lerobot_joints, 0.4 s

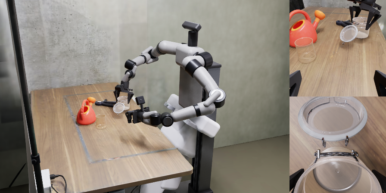R joints -10 71 -19 -139 40 68 -20, 377 -210 85, 22 25 -94, 75 -67 0, 80. L joints 6 63 -8 -111 45 -11 -65, 420 143 149, 16 -98 -14, -99 -16 1, 89. Camera 940 1687 839, -33 -88 -34, -93 36 0
{"right_j1.pos": -10.2, "right_j2.pos": 71.4, "right_j3.pos": -19.2, "right_j4.pos": -139.2, "right_j5.pos": 40.5, "right_j6.pos": 67.5, "right_j7.pos": -19.6, "right_grip.pos": 89, "left_j1.pos": 5.6, "left_j2.pos": 63.2, "left_j3.pos": -7.7, "left_j4.pos": -111.5, "left_j5.pos": 45.5, "left_j6.pos": -11.5, "left_j7.pos": -64.8, "left_grip.pos": 99}

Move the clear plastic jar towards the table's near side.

{"right_j1.pos": -1.6, "right_j2.pos": 74.2, "right_j3.pos": -9.0, "right_j4.pos": -136.9, "right_j5.pos": 60.1, "right_j6.pos": 66.3, "right_j7.pos": -2.0, "right_grip.pos": 84, "left_j1.pos": 5.6, "left_j2.pos": 63.2, "left_j3.pos": -7.7, "left_j4.pos": -111.5, "left_j5.pos": 45.5, "left_j6.pos": -11.5, "left_j7.pos": -64.8, "left_grip.pos": 100}
